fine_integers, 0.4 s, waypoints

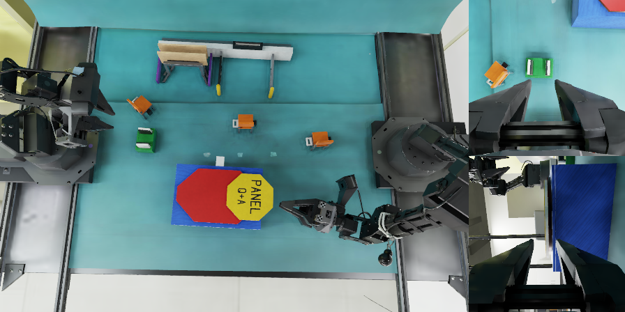R -146 -122 92, 30 95 0, -2 0 -100, 24. L 19 269 223, 0 -49 -87, -100 0 0, 25. Camera -205 1 869, 22 0 -97, 2 -100 0
-14568,-12211,9209,-15564,2602,-2206,2395,1860,26851,22270,19363,-19304,5050,2498

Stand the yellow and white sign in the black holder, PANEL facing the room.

-14333,-12481,9755,-15445,2370,-2297,2376,1836,26831,22302,19260,-19303,5097,2460
